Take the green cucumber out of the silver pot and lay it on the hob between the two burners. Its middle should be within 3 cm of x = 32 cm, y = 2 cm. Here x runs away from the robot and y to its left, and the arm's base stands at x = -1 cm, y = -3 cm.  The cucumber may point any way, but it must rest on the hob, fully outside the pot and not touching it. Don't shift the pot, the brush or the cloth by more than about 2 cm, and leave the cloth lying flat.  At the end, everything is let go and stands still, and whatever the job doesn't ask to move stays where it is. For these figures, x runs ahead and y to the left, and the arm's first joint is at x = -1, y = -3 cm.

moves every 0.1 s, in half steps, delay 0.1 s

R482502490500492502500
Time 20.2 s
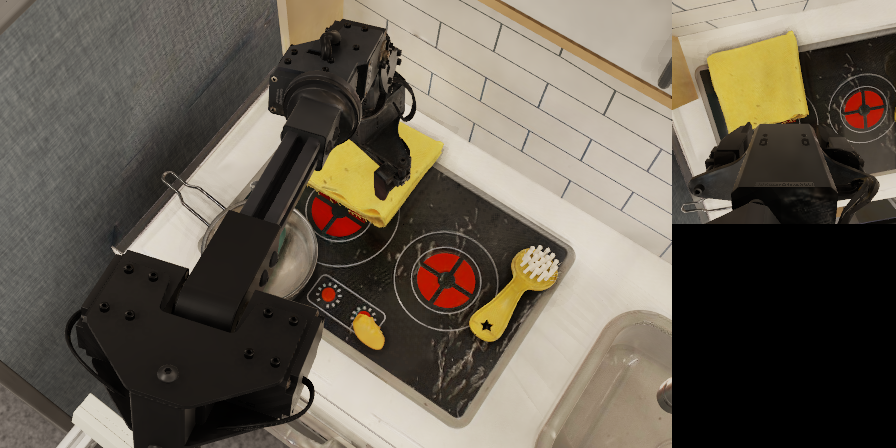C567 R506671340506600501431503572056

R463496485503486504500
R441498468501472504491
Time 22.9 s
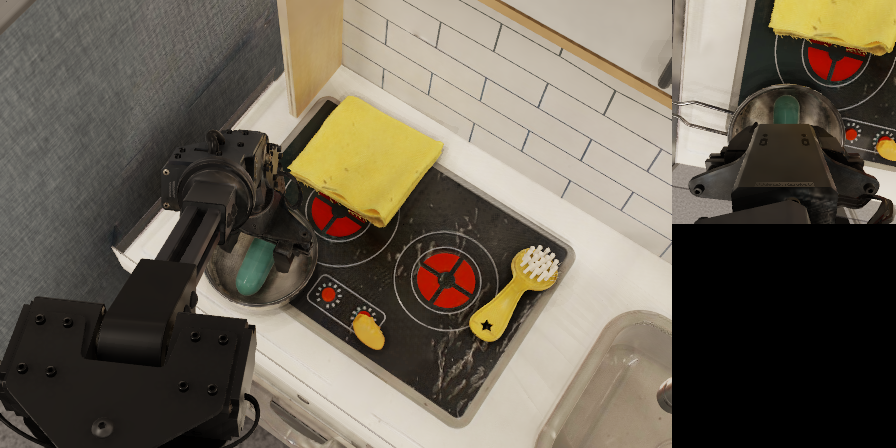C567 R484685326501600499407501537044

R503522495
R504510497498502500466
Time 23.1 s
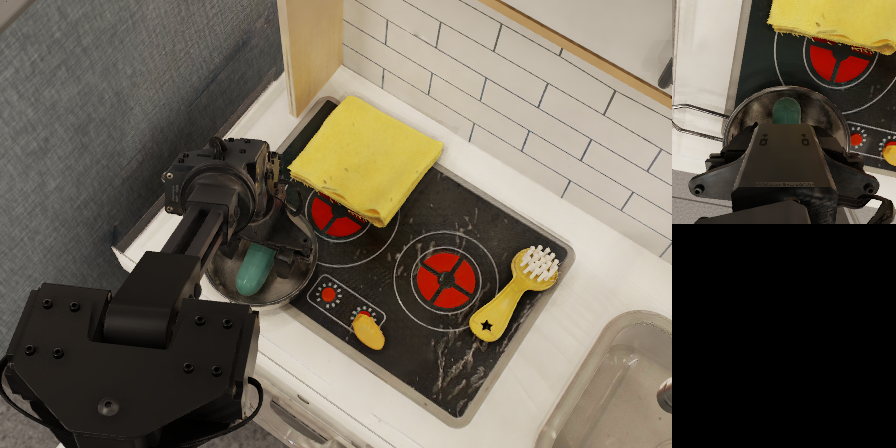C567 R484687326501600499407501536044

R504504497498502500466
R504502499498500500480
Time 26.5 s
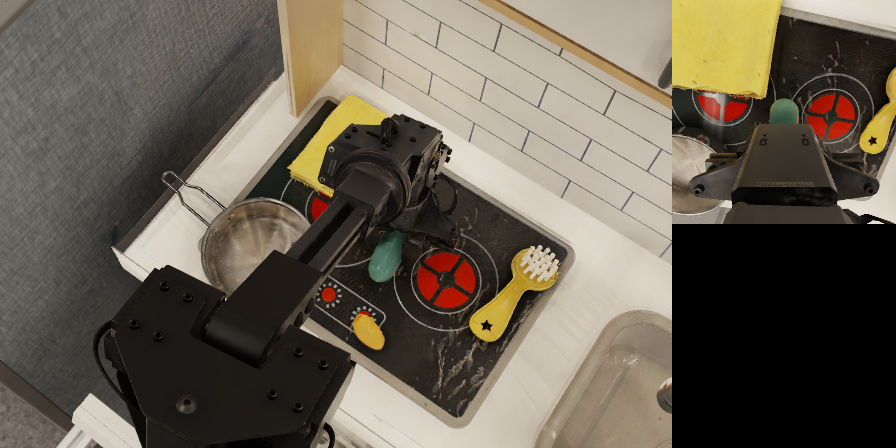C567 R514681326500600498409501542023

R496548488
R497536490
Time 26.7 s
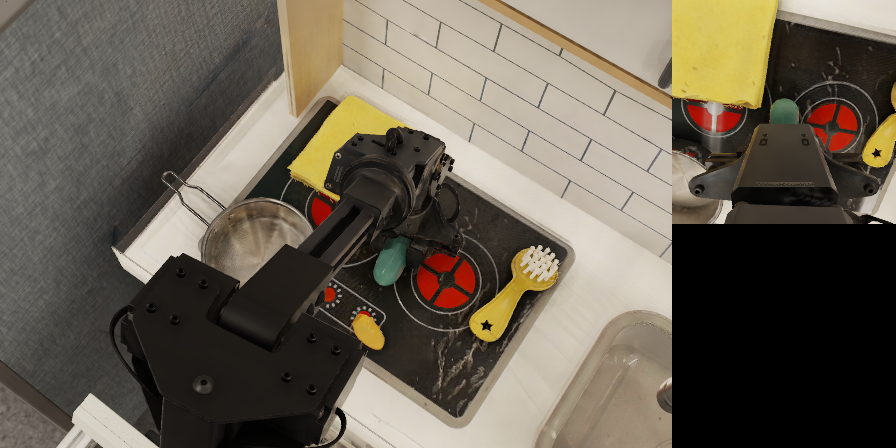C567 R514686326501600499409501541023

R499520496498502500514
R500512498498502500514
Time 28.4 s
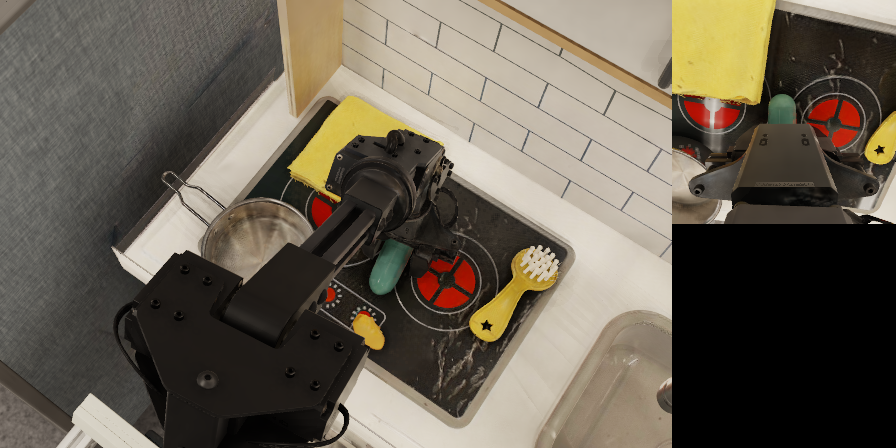C567 R514684325500600497409501542035

R504426501
R502454502
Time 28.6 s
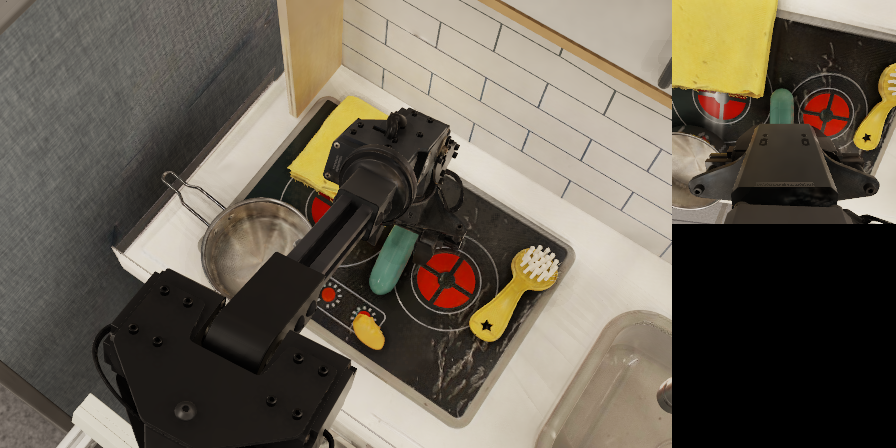C567 R514677326500600497409501542035

R502478502
R500494500
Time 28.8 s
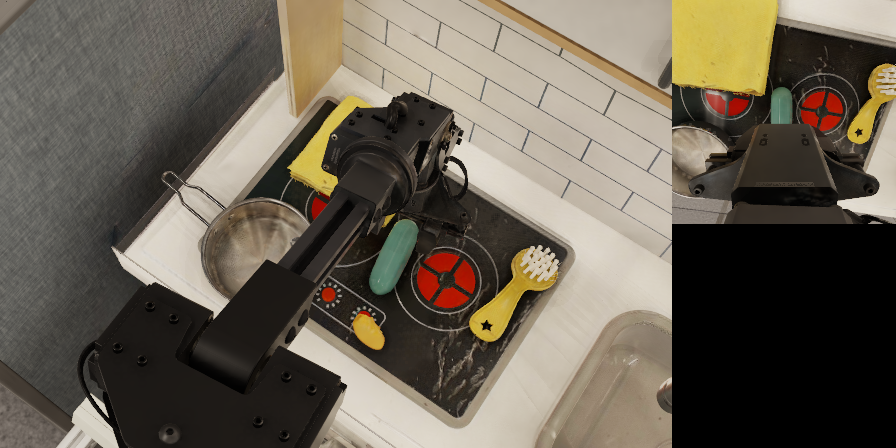C567 R514673326500600499409501542035

R502496498
R500494498
R502494500
R500496500
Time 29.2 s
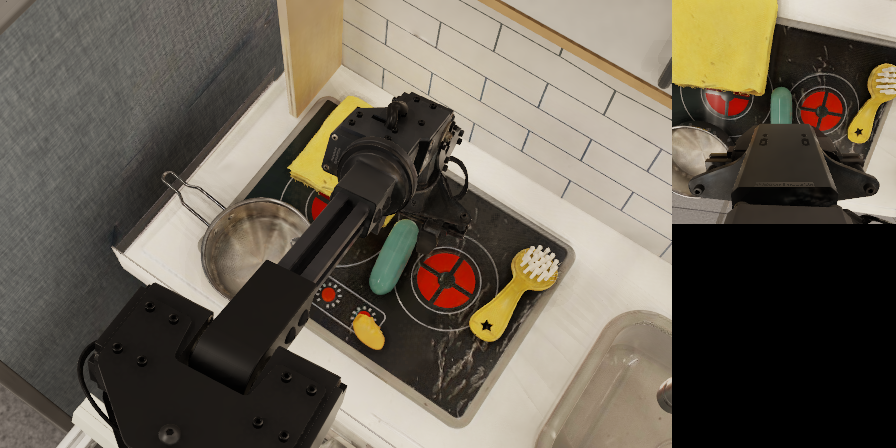C567 R514673326500600498409501542035

hold
hold
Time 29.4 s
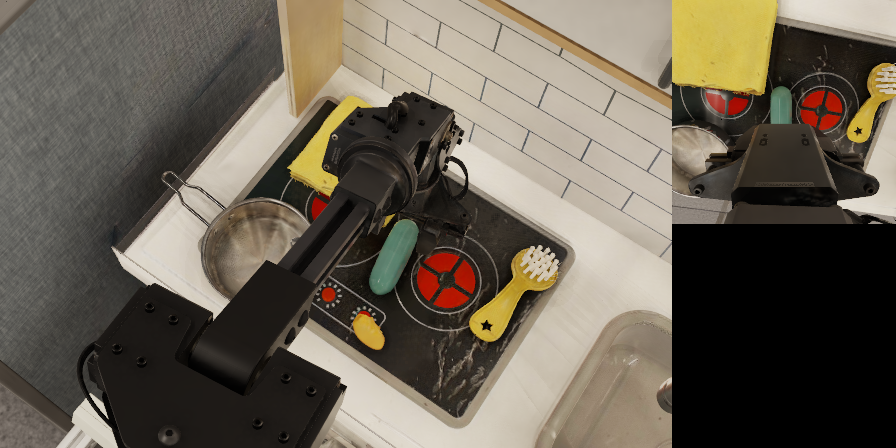C567 R514673326500600498409501542035

hold
hold
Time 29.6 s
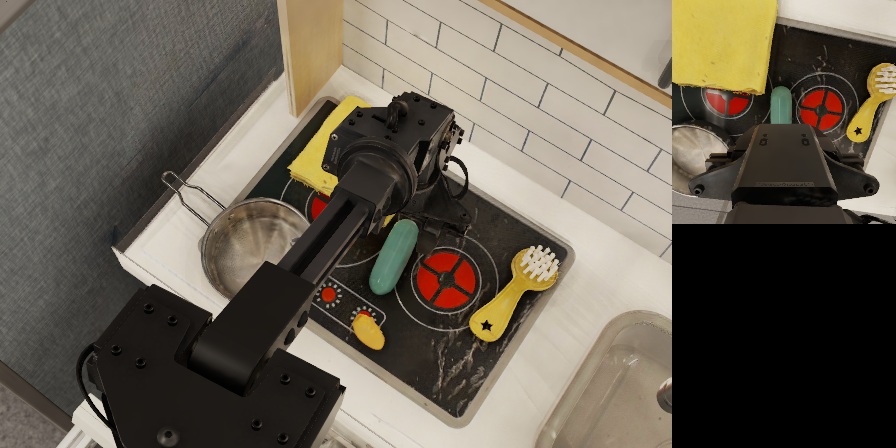C567 R514673326500600498409501542035

hold
hold
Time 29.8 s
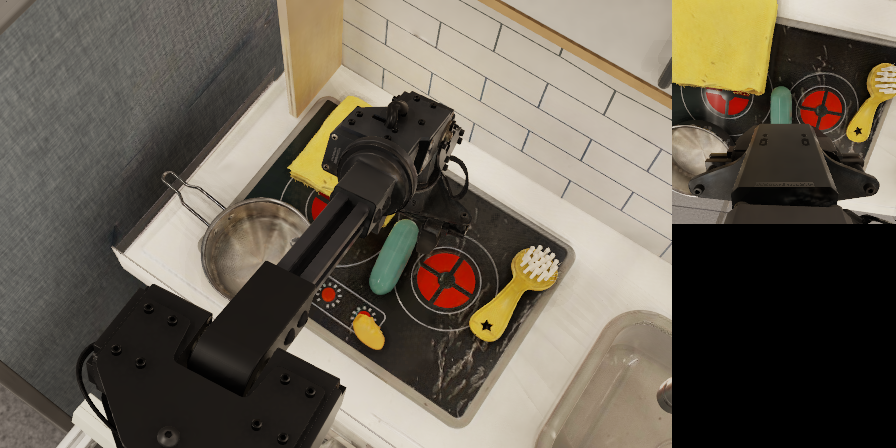C567 R514673326500600498409501542035

hold
hold
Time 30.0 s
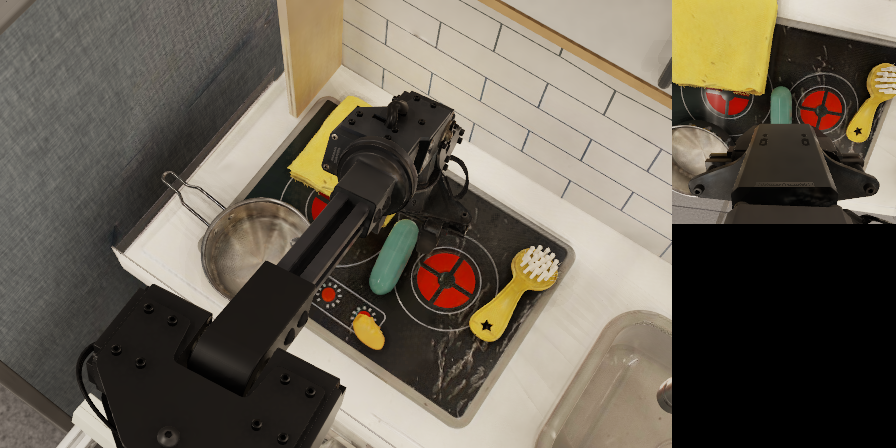C567 R514673326500600498409501542035

hold
hold
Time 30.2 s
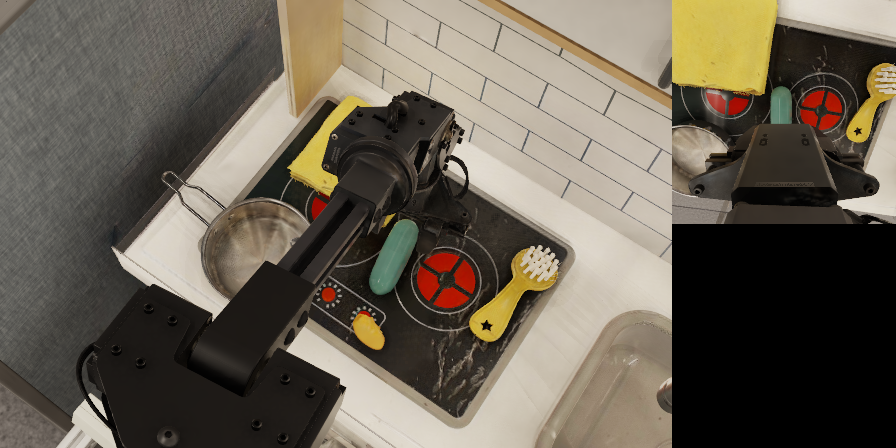C567 R514673326500600498409501542035

hold
hold
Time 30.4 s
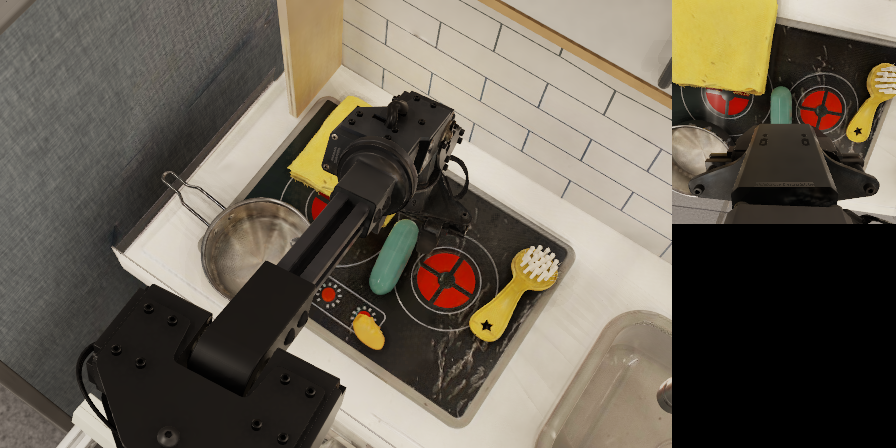C567 R514673326500600498409501542035

done
